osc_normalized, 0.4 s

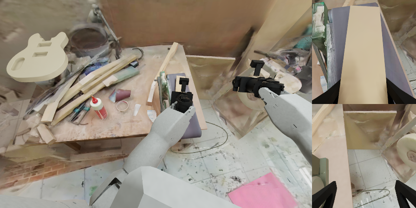R 739 -111 394, 71 26 -65, 33 -94 -1, 78. L 617 149 293, 71 23 -66, 30 -95 -1, 52. Base. Head 24 58. Camera 128 78 968, 49 21 -85, 40 -92 0

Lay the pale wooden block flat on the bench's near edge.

[-0.002, 0.003, 0.002, 0.000, 0.000, 0.000, -0.77, -0.033, -0.009, 0.082, 0.021, 0.030, -0.010, 0.75, 0.000, 0.000, 0.000, 0.000, 0.000]
